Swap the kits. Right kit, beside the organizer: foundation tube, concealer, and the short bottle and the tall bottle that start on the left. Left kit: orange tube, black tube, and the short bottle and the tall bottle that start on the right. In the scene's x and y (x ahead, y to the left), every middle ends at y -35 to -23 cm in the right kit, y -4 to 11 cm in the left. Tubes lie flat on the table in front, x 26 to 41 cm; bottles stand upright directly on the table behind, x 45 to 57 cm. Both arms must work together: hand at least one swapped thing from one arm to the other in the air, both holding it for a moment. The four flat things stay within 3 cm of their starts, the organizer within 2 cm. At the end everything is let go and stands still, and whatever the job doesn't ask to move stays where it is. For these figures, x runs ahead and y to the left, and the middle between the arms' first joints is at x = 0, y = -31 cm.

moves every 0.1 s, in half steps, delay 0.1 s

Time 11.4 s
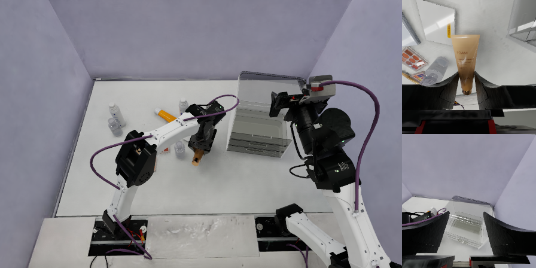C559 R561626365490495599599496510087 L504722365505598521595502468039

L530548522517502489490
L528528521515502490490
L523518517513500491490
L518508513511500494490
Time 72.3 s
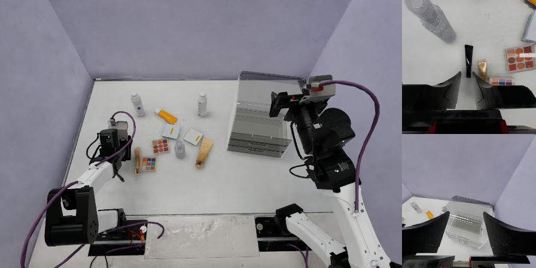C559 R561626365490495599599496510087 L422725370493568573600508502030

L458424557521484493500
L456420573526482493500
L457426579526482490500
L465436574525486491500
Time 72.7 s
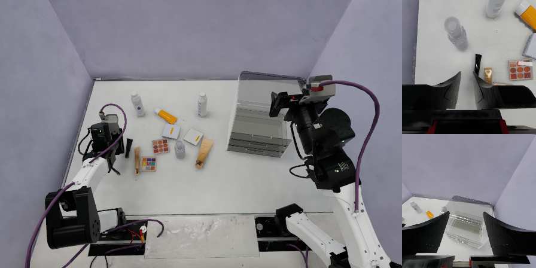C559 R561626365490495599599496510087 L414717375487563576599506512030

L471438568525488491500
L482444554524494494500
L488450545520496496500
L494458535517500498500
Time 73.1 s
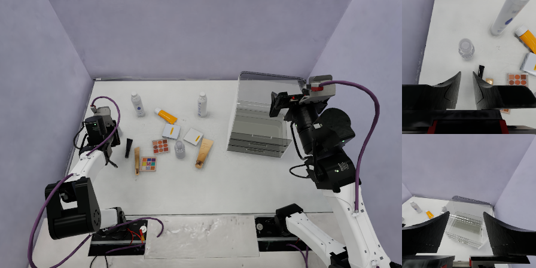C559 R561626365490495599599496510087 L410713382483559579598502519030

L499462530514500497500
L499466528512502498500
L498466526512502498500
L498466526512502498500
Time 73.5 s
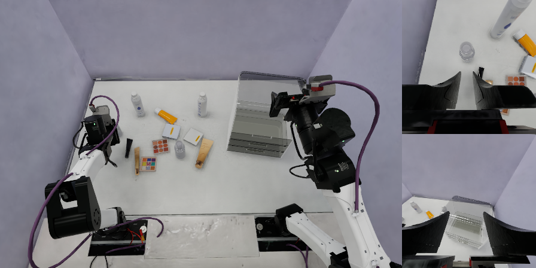C559 R561626365490495599599496510087 L410712383483558580598501520030

L498466526512502498500
L498466526512502500500
L498466526512502500500
L498466526512502500500
L497468524512502500500
L499468523512502500500
L499468523512502500500
L499468523511502499500
L499468523511502499500
L499468523511502499500
L499468523511502499500
L499468523511502499500
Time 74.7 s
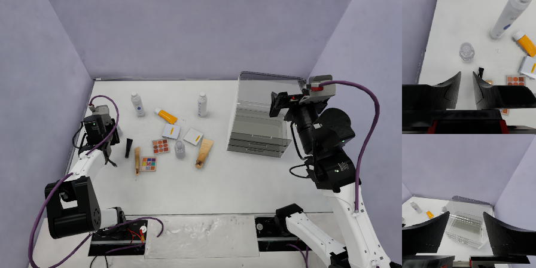C559 R561626365490495599599496510087 L410712383484557580598500520030

L498472522509500500500
L501484513507500501500
L501496506
hold
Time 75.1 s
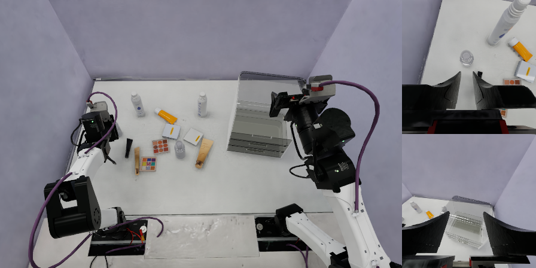C559 R561626365490495599599496510087 L409708386484554583598499520030

hold
L502504499
L502504499
L501504497
L501506497498500501540
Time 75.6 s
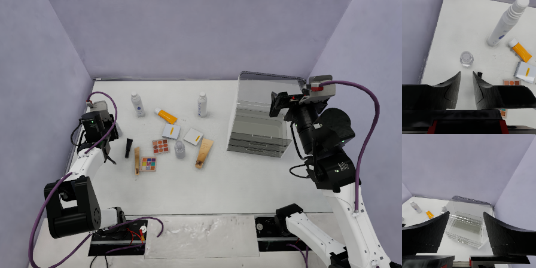C559 R561626365490495599599496510087 L409707386484553583598499520030

L502506499498500501540
L499510503498500501533
L499516507498500501508
L495532521500500500505
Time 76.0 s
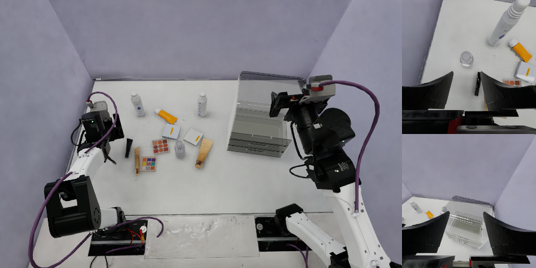C559 R561626365490495599599496510087 L409708386484553583598499520073

L491546533
L487558546
L486562553
L486548553
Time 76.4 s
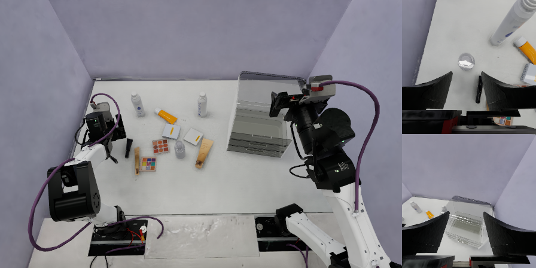C559 R561626365490495599599496510087 L408715390484555582598499520075

L487530555508500502500
L489508550511500503500
L492500543511500503500
L493498529508500502500
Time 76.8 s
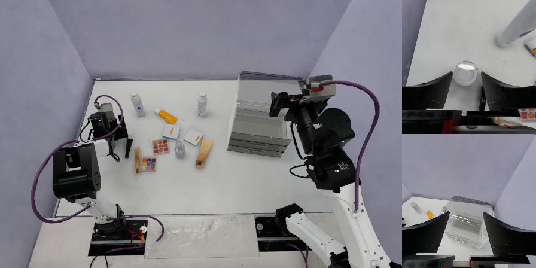C559 R561626365490495599599496510087 L407725397484557581598499520075

L495500521505500502500
L498498513
L498496508
L498496505
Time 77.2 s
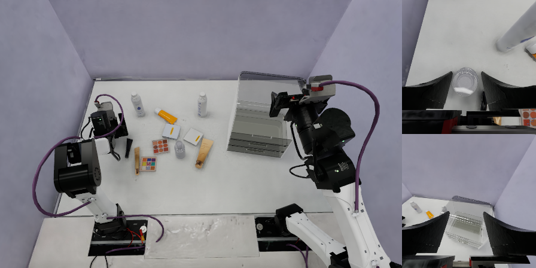C559 R561626365490495599599496510087 L406726400484555582598499520075

L498496505
L499498503
hold
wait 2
L499498503501500502460
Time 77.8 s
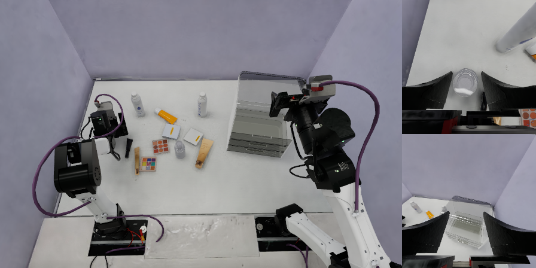C559 R561626365490495599599496510087 L406726400484554582598499520075

L498500501501500502460
L498500501500500500460
L498500501500500500460
L500500500500500500460
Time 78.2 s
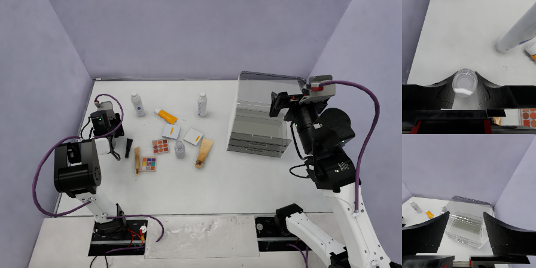C559 R561626365490495599599496510087 L406726400484554583598499520042

L500500500500500500460
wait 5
L499490503503500501490
L499480503505500502490
L499468503505500502490
L497456504508500502490
L507436505508502502490
L516418505508504502490
L553400514508512502490
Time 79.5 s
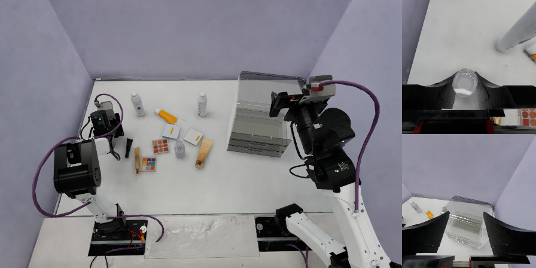C559 R561626365490495599599496510087 L406724400484554582598499520041

L591394520510522501490
L637406525505532502490
L666422523503538501490
L678442520498540501490
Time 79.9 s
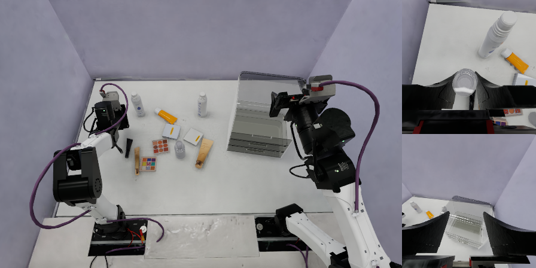C559 R561626365490495599599496510087 L419712404493551586600499508041

L678452520498540501490
L676468521498540501490
L676488524496540502490
L676514524492540502490
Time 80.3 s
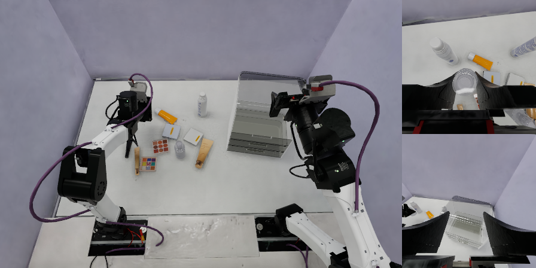C559 R561626365490495599599496510087 L448704409515549586599498484041

L676526521493540504490
L666532523495538503490
L657534520497538504490
L628546516499532503490
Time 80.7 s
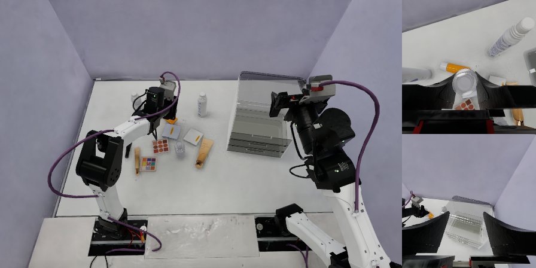C559 R561626365490495599599496510087 L475710413531553579594498465041

L601556513499528503490
L563556506502520504490
L541544507507514501490
L524518510512508500490
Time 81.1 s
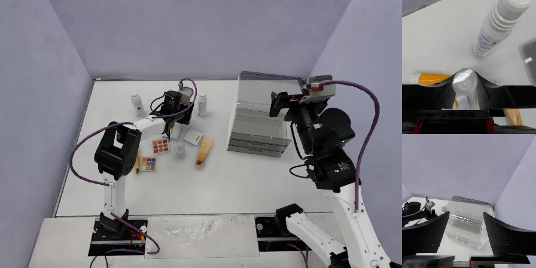C559 R561626365490495599599496510087 L488723413539559571589496455041

L522500511515508498490
L518498504513508499490
L513504499510506501490
L511508494506506503490
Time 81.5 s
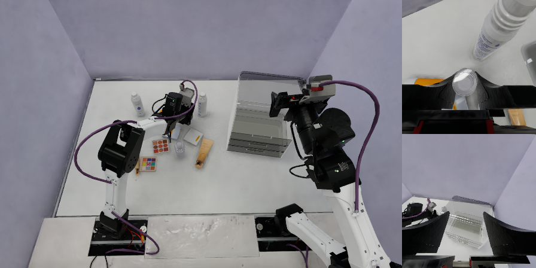C559 R561626365490495599599496510087 L490724416540555573589496454041

L509510491504506503490
L508510489502506504490
L508508489502506504490
L509508488502506504490
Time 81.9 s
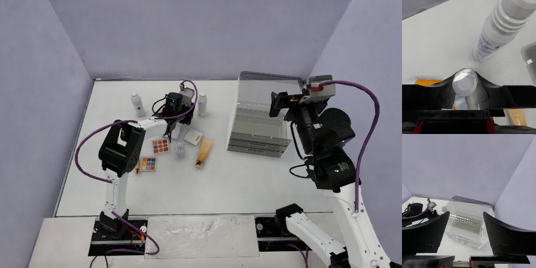C559 R561626365490495599599496510087 L490724416540554574589497454041

L509508488502506504490
L509508488502506504490
L508506489502506504490
L508506489502506504490
L506506490502506504490
L506508490502506504490
L506508490502506504490
L506508490502504504490
L505508488
L505508488
L505508488
L506506490
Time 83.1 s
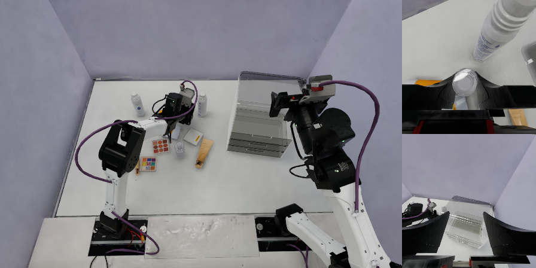C559 R561626365490495599599496510087 L490725416540554574589497454041

L506504490
L505504493
L504500495
L503500496
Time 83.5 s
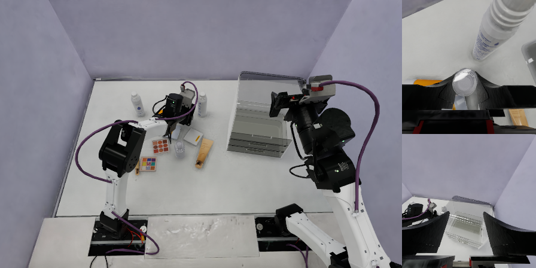C559 R561626365490495599599496510087 L490725415541555573588497453041

L503500496
L504500495
L504500495
L503500496
L502502495
L502502495
L502502495
L503500496
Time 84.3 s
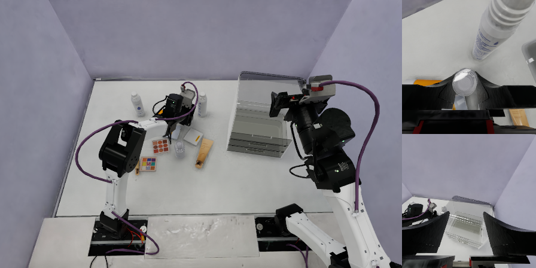C559 R561626365490495599599496510087 L490726415541555573588498453041

L503498496
L503498496
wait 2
L501498497503502501536
L501498497501502502536
L501498497500502500534
L498500496
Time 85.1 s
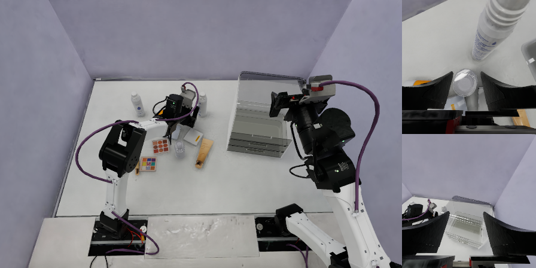C559 R561626365490495599599496510087 L491725415541553574588499452072

L500502496
L499502494
L499504494
L499504494
L499504494
L499492494498500501500
L500480496502500499500
L498468492
L494456489504500498500
L487444477
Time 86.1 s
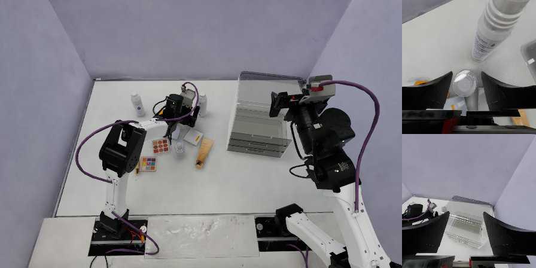C559 R561626365490495599599496510087 L491725416542552574588499452075

L481432465
L470416446
L461410430
L453410403491502505500
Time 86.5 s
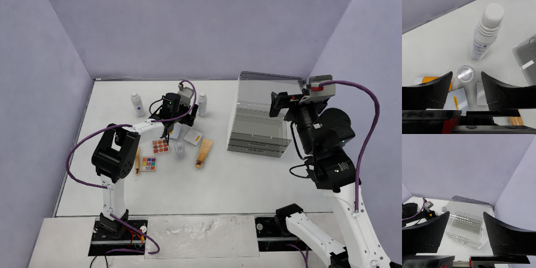C559 R561626365490495599599496510087 L490717413542549576588499452075

L449412387486502508500
L451434362477504513500
L454456343470506516500
L457500327463508520500
